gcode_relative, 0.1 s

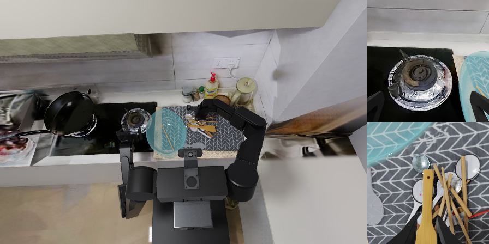R 497 -68 132, 0 31 -95, 98 -19 -6, 21. L 401 347 199, 93 1 -37, 2 -100 3, 100. Camera -171 23 1298, 48 0 -88, -3 -100 -2

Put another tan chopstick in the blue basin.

T1 G91 G1 X4.0 Y-9.6 Z-0.4 A-0.3 B-0.3 C0.0 S22.3
T2 G91 G1 X0.0 Y0.0 Z0.0 A0.0 B0.0 C0.0 S99.3
